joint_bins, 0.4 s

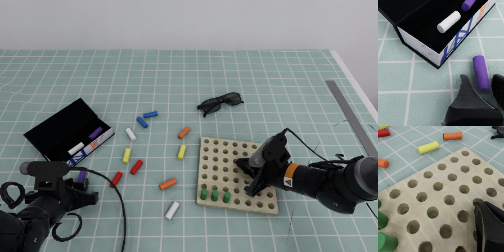R joints 16 109 -28 -37 -46 10, 331 -113 25, 58 60 -55, 72 -70 -1, 0. L joints -9 97 -9 -3 -44 -2, 288 282 11, 75 -2 -66, -2 -100 1, 30. Camera 25 32 554, 63 -2 -78, -2 -100 2

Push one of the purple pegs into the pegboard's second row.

128 128 128 128 128 128 0 127 128 128 127 128 129 0
